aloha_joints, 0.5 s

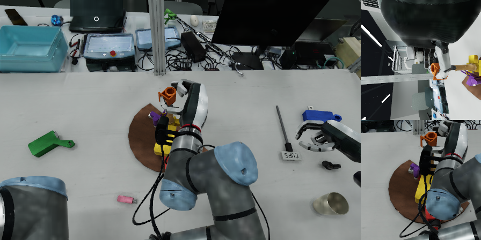R joints 40 -116 127 -193 -66 -37, 460 -506 226, 16 97 -19, 95 -21 -24, 37, tips -29 110 191, -30 161 192, -52 159 185, -19 106 114, -62 116 85. L joints -16 -169 -72 60 35 182, 595 -49 312, 49 51 -71, -73 68 -1, 52, tips -66 -96 180, -64 -167 184, -84 -159 173, -37 -102 119, -79 -117 77. Camera 186 -29 844, 50 -7 -86, -6 -100 5
[-0.281, -2.947, -1.252, 1.045, 0.617, 3.176, 0.50, -0.066, -0.096, 0.180, -0.064, -0.167, 0.184, -0.084, -0.159, 0.173, -0.037, -0.102, 0.119, -0.079, -0.117, 0.077, 0.698, -2.025, 2.215, -3.366, -1.151, -0.645, 0.35, -0.029, 0.110, 0.191, -0.030, 0.161, 0.192, -0.052, 0.159, 0.185, -0.019, 0.106, 0.114, -0.062, 0.116, 0.085]

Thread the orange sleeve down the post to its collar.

[-0.279, -2.940, -1.240, 1.030, 0.614, 3.176, 0.03, -0.066, -0.096, 0.181, -0.064, -0.167, 0.184, -0.084, -0.159, 0.173, -0.037, -0.102, 0.119, -0.079, -0.117, 0.077, 0.698, -2.025, 2.215, -3.366, -1.151, -0.645, 0.38, -0.029, 0.110, 0.191, -0.030, 0.161, 0.192, -0.052, 0.159, 0.185, -0.018, 0.106, 0.114, -0.062, 0.116, 0.085]
